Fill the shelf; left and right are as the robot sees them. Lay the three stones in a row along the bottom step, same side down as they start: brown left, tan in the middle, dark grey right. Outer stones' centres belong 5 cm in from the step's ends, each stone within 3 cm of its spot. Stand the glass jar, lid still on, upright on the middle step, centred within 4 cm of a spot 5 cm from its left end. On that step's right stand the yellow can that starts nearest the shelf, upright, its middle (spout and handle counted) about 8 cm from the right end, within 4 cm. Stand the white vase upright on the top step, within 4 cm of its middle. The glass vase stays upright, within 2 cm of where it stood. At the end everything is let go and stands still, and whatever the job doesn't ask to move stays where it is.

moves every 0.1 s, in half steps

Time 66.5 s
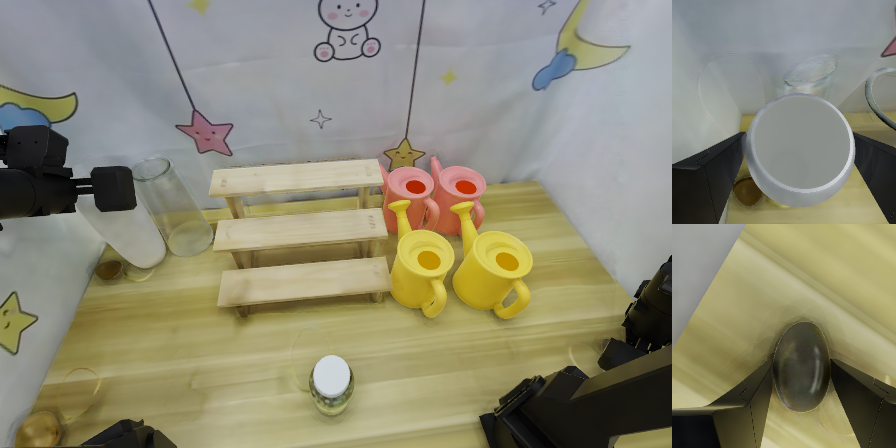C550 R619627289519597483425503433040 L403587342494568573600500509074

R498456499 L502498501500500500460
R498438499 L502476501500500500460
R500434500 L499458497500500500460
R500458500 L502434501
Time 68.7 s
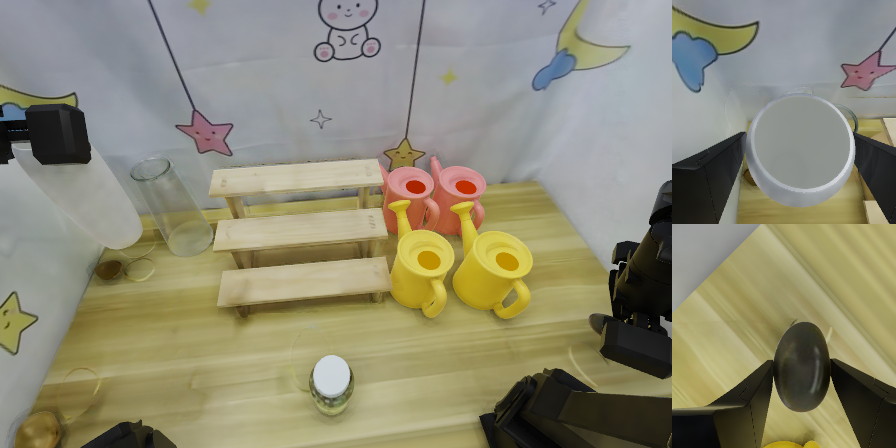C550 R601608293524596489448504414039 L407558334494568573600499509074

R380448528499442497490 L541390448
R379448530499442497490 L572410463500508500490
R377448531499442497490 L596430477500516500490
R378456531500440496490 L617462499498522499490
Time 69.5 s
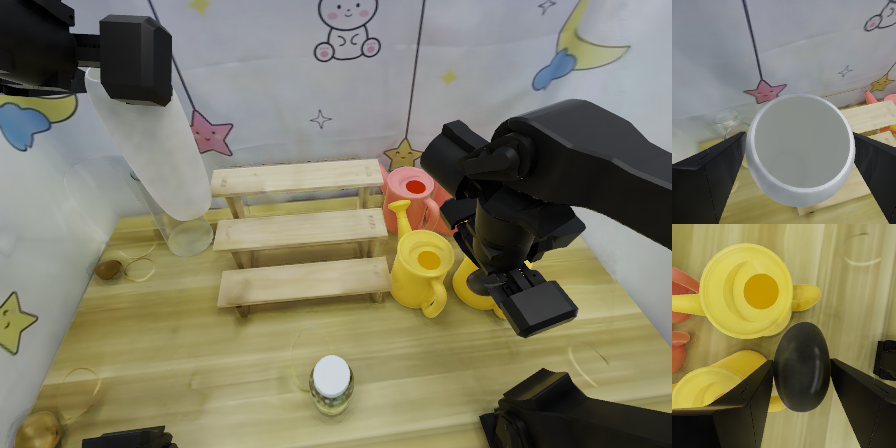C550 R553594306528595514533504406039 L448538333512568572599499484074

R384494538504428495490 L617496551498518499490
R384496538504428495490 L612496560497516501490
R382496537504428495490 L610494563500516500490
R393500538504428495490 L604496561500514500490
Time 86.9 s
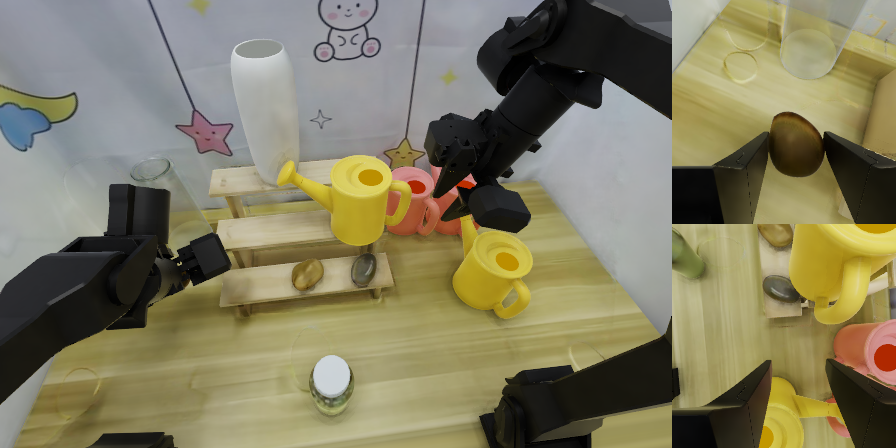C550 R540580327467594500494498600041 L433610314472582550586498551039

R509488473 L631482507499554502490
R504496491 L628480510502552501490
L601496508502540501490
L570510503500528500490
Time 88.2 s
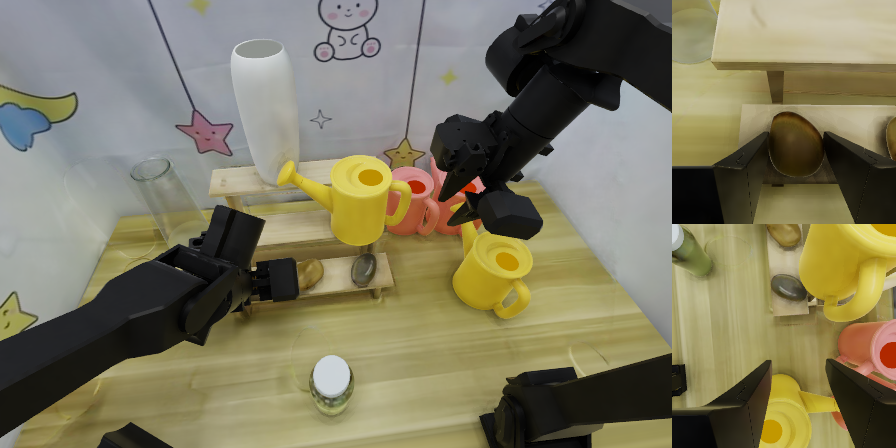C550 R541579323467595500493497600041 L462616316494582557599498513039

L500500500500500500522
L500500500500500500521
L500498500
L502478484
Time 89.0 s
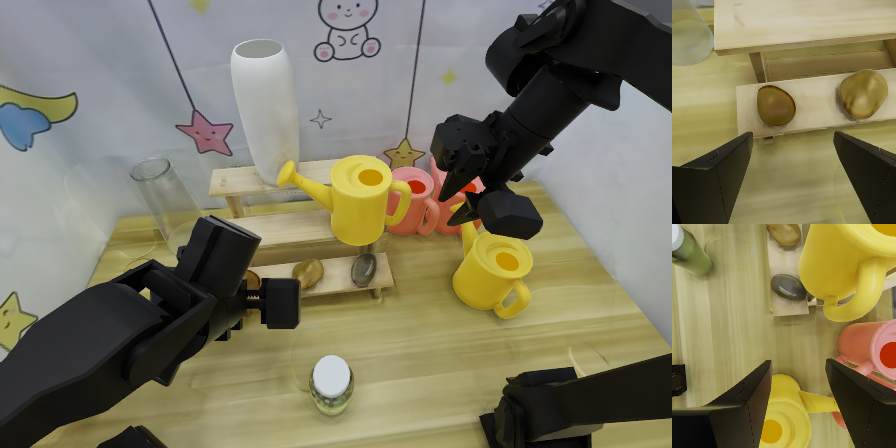C550 R541579323467595500493497600041 L467605303505581558600498494065

L557468394500568500507
L558472392500570500511
L559472390500572500507
L558474398500572500511
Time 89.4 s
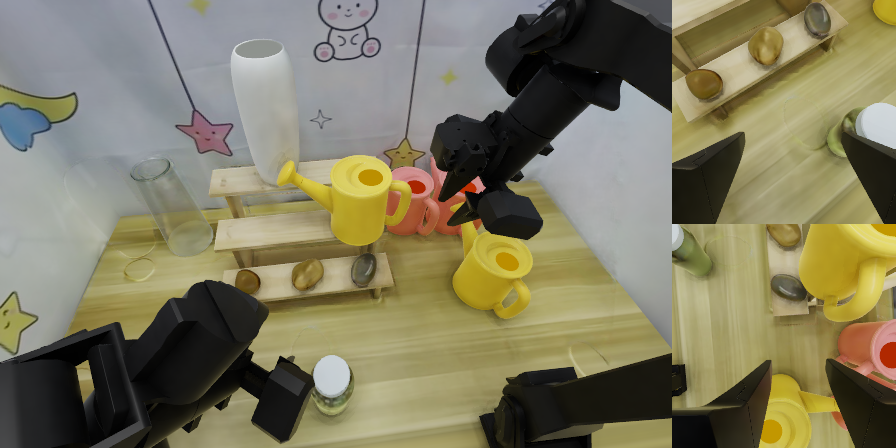C550 R541579323467595500493497600041 L477600284529581550588498452077

L554478408500570500506
L546492432500552500507
L540506452500538500500
L534522482500518500500
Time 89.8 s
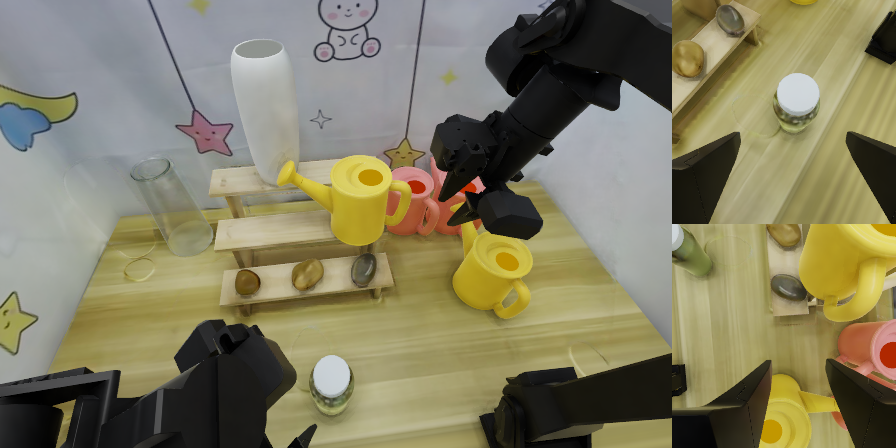C550 R541579323467595500493497600041 L487597270547581536563498423084

L531532498
L516524502
L504508500
hold
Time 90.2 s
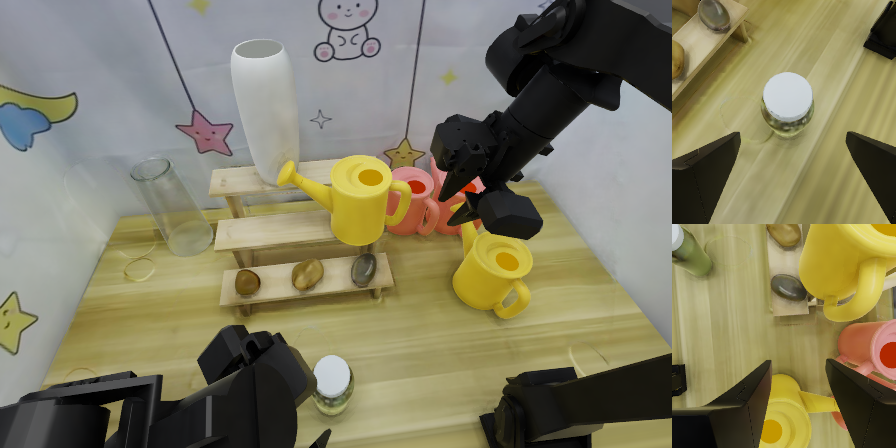C550 R541579323467595500493497600041 L491602269547581534561498421084

hold
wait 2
L513522516
L527542529
L536556533
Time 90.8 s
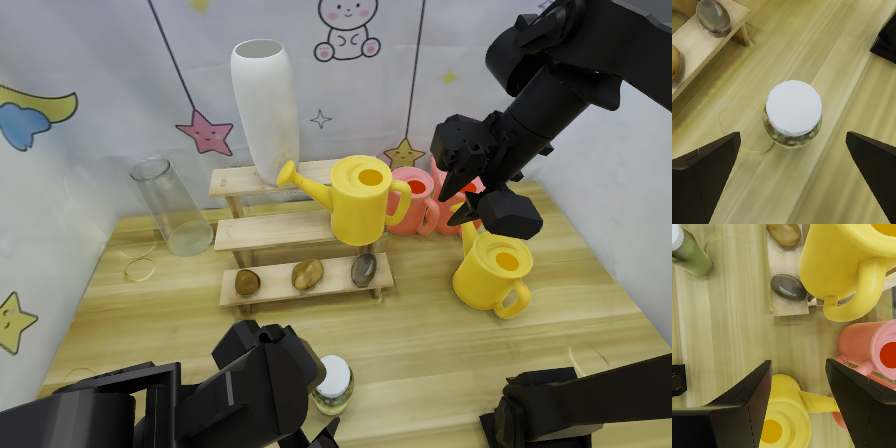C550 R541579323467595500493497600041 L494607273547581535562497421084

L539562527
L527550522
L520538515
L510518508502500501460
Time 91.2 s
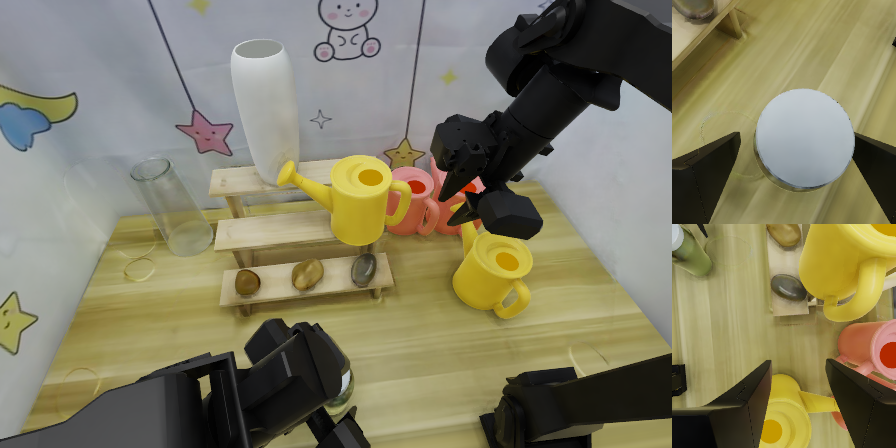C550 R541579323467595500493497600041 L500616277547581534562498421078

L504506502502500501460
L501500498500500500460
L500500500500500500460
L500500500500500500460
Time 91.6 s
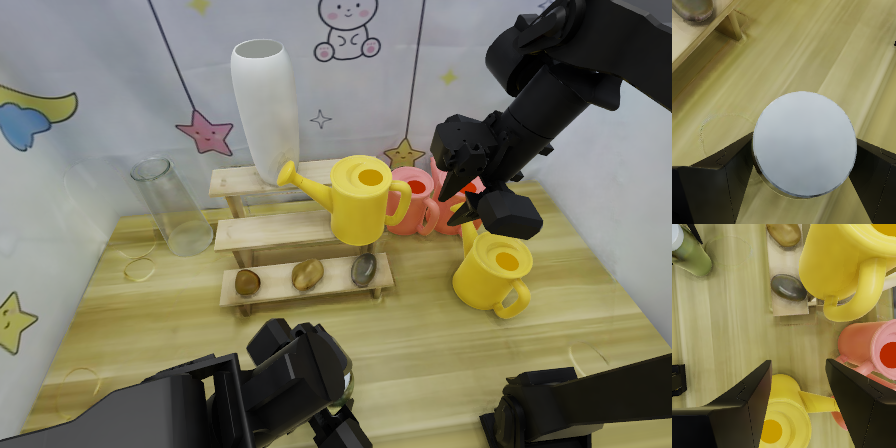C550 R541579323467595500493497600041 L500616278547581535562498421057

L500500500500500500460
L501476498
L498456499
L500438500
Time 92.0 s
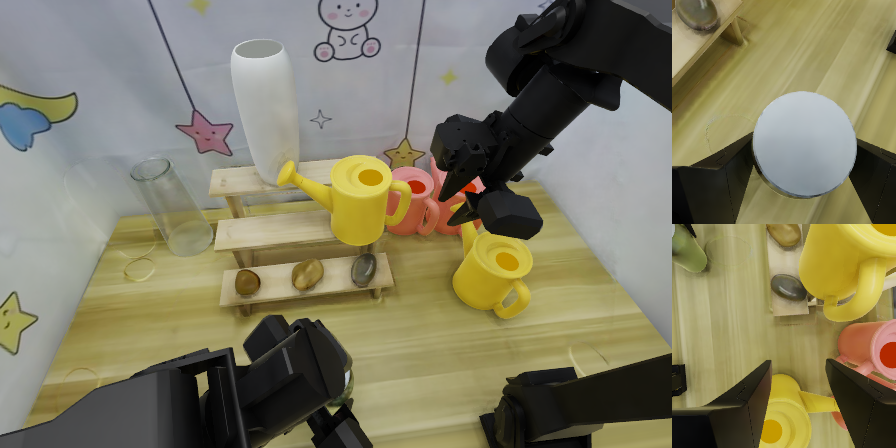C550 R541579323467595500493497600041 L500611277546582535562498421057

L500432500
L500458500
L500486500
hold
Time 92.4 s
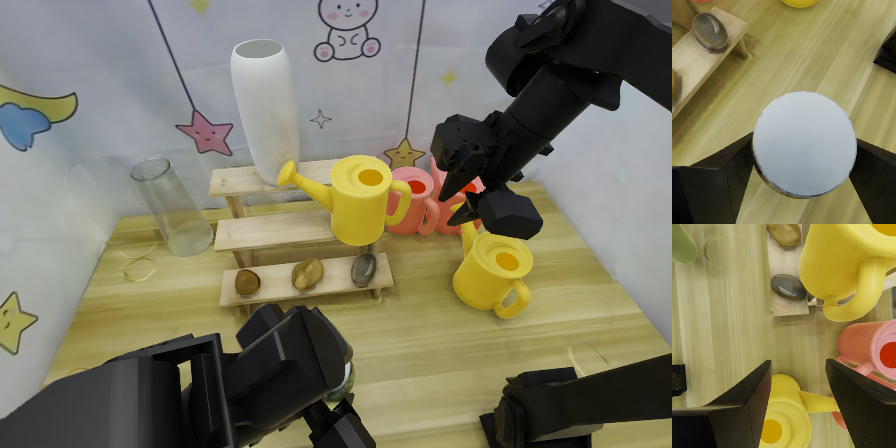C550 R541579323467595500493497600041 L499604277547582535562498421057

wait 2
L488490519500494500490
L475480539500486500490
L457468567502476501490
L444458583502468501490
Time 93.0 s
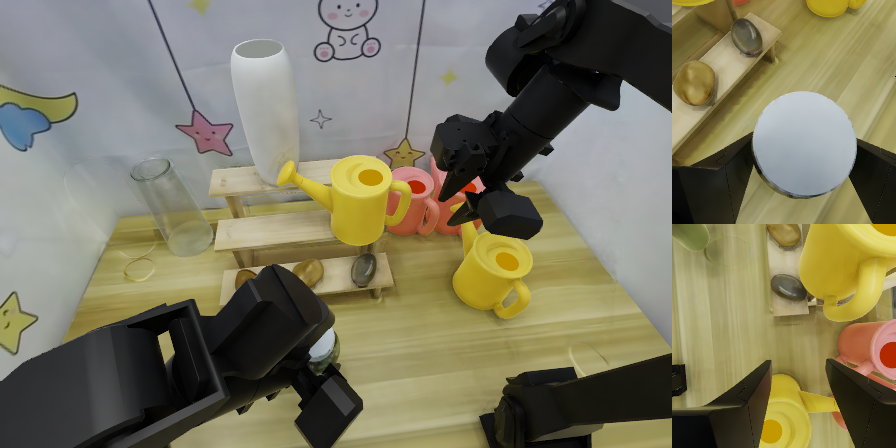C550 R541579323467595500493497600041 L493600286542582540571498430057

L435452594502464501490
L433452598500464500490
L432452600500464500490
L430450601500462500490
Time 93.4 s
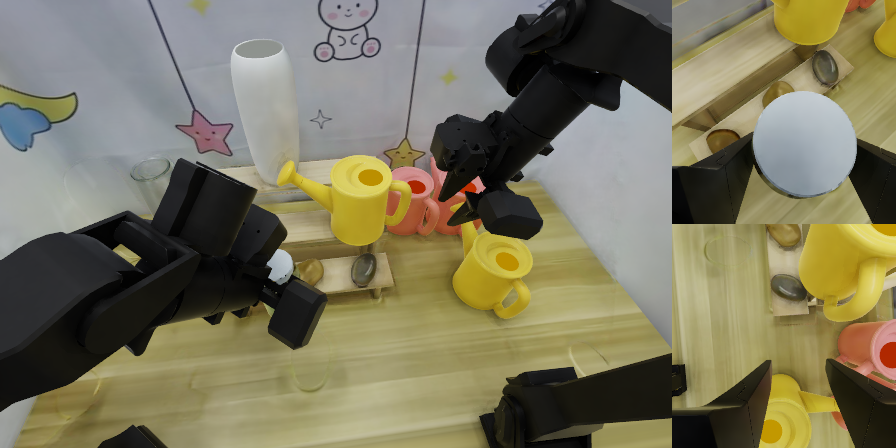C550 R541579323467595500493497600041 L481592303531582549585499448057

L432450600502462501490
L432450600500462500490
L436456590500466500490
L440458586501466498490
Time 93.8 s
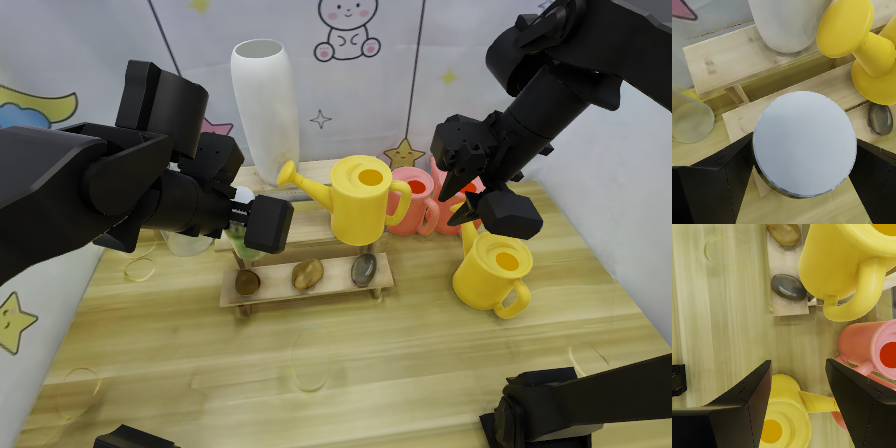C550 R541579323467595500493497600041 L466581325516582556597499474057

L457482562500476500490
L470500546500484500490
L489526521500494500490
L496536509
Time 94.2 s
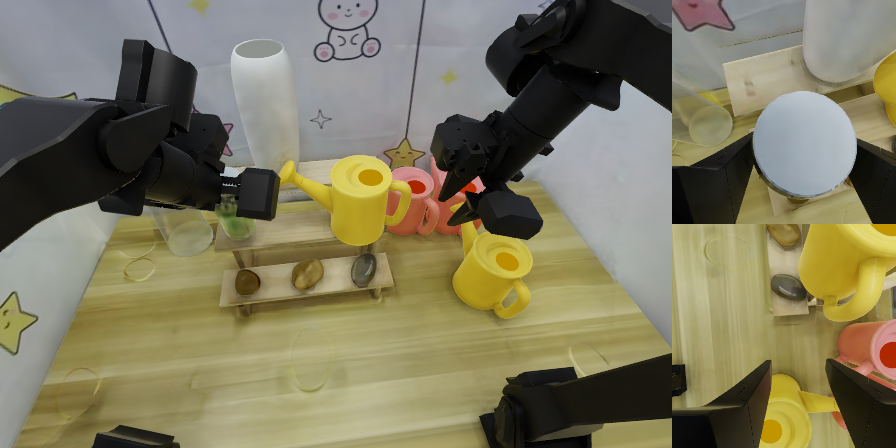C550 R541579323467595500493497600041 L461583332510582557599499484057

L499536502
L500528500
L500514500
L500504500
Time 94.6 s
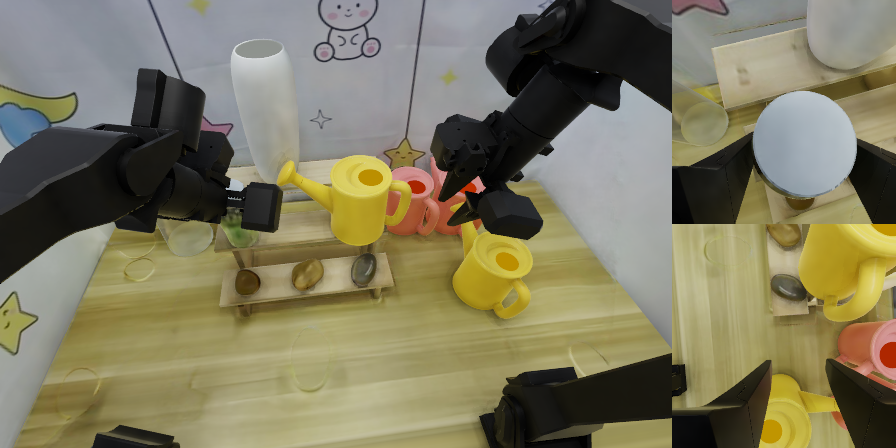C550 R541579323467595500493497600041 L461588332510582557599499484057

hold
hold
hold
L500500500498500499522
L500500500500500500522
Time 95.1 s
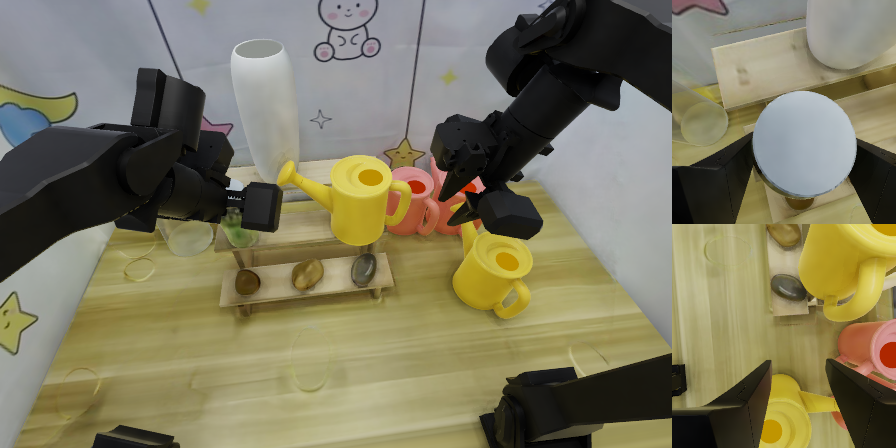C550 R541579323467595500493497600041 L461587332510582557599499484066

L502500501500500500521
hold
L497482486
L494464474
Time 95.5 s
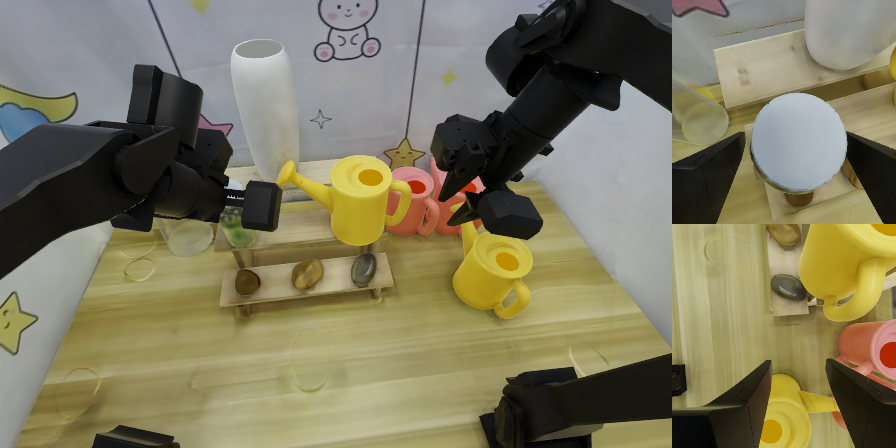C550 R541579323467595500493497600041 L461585331510582557599499484077

L492436451
L490420437
L488426426
L486442418
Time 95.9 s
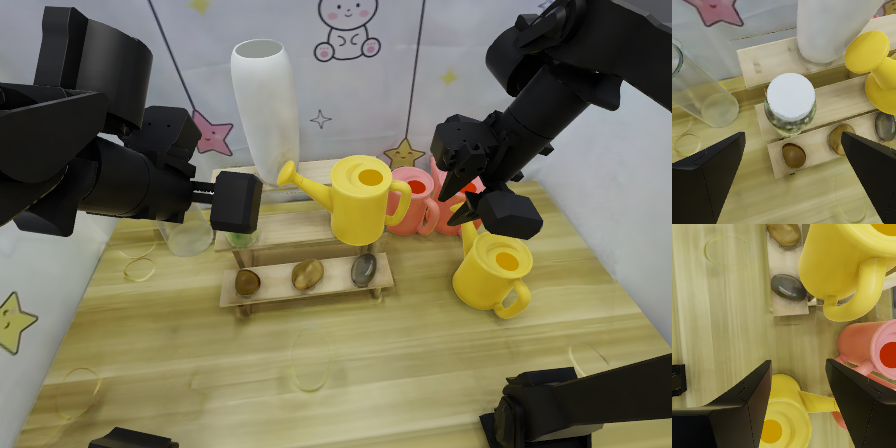C550 R541579323467595500493497600041 L459572320510581557599499484077

L488464434
L493474454
L499490478
L499498491
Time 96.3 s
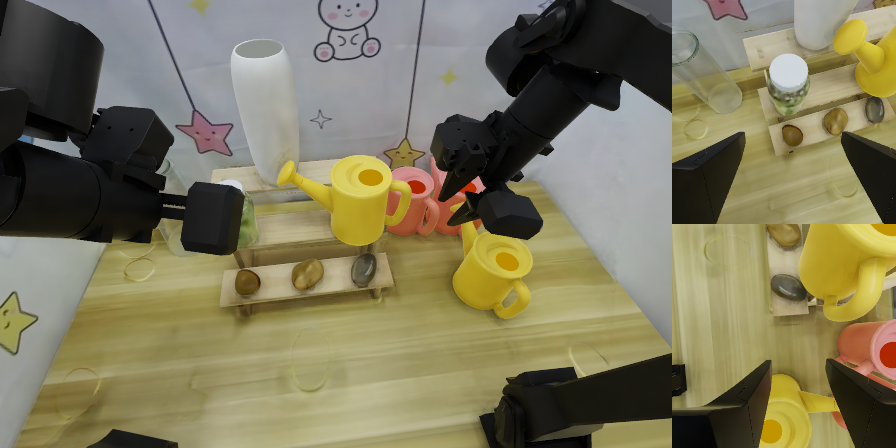C550 R541579323467595500493497600041 L457567310510581557599499484077

hold
hold
hold
hold
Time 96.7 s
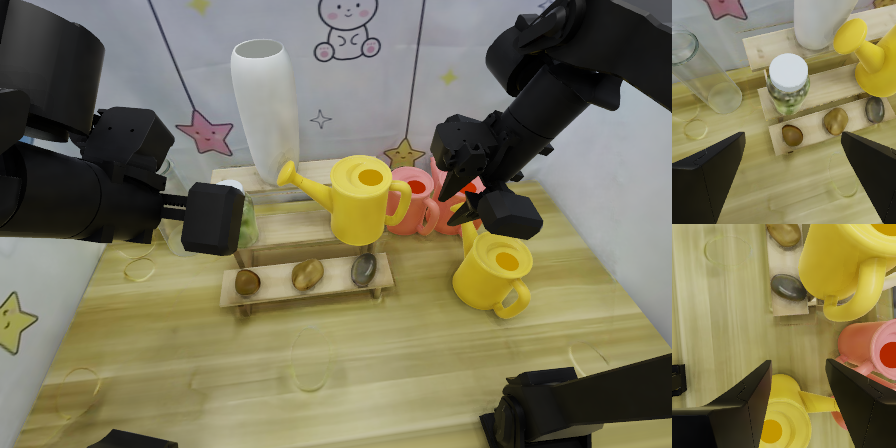C550 R541579323467595500493497600041 L457567310510581557599499484077

hold
hold
hold
hold
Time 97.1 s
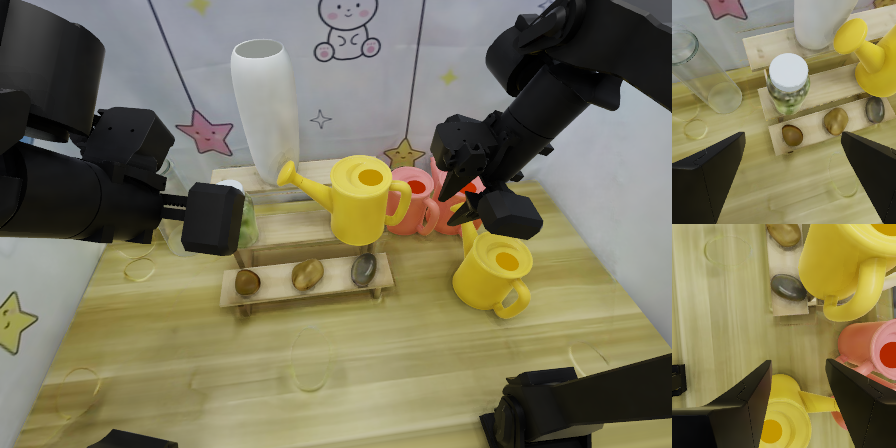C550 R541579323467595500493497600041 L457567310510581557599499484077

hold
hold
hold
hold
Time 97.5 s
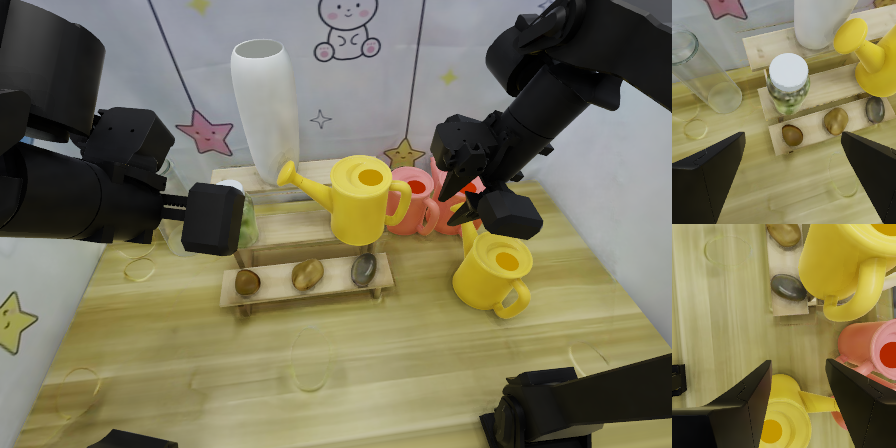C550 R541579323467595500493497600041 L457567310510581557599499484077

done
